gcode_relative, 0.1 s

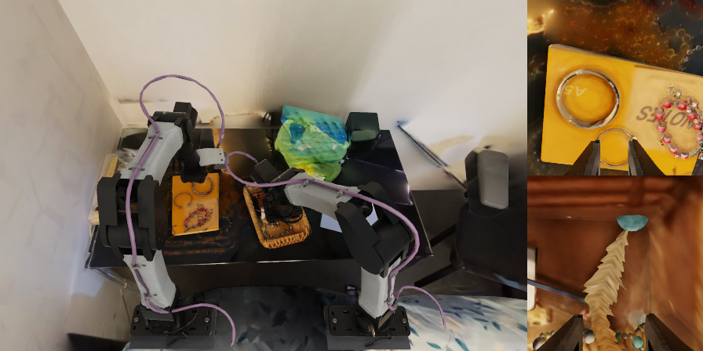R 292 -35 32, 16 -4 -99, 20 -98 7, 36. L 364 203 126, 3 -13 -99, -96 -29 0, 16. Camera -89 30 893, 52 -1 -86, 0 -100 1

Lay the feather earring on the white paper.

T1 G91 G1 X-0.3 Y-0.4 Z0.2 A0.1 B-0.2 C0.1 S35.5
T2 G91 G1 X0.0 Y0.0 Z0.0 A0.0 B0.0 C0.0 S15.6
